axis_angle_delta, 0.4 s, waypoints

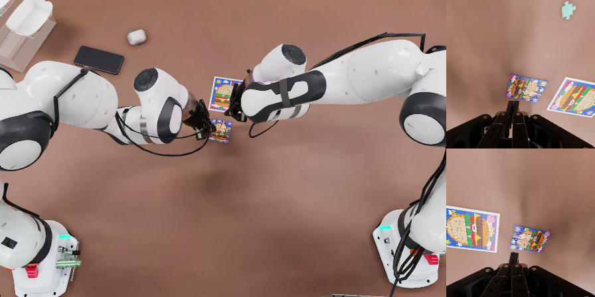R 379 -21 78, -2 42 -91, -100 -4 1, 0. L 330 33 76, 1 -42 -91, 100 4 -1, 0. Camera -187 17 1302, 34 -1 -94, -3 -100 0

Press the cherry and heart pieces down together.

right position: -0.4 -0.3 -1.1; rotation: 0.07 -0.89 -0.44 5.9; gripper: 0.0
left position: 3.9 -0.7 -0.5; rotation: -0.17 -0.98 -0.03 0.2; gripper: 0.0
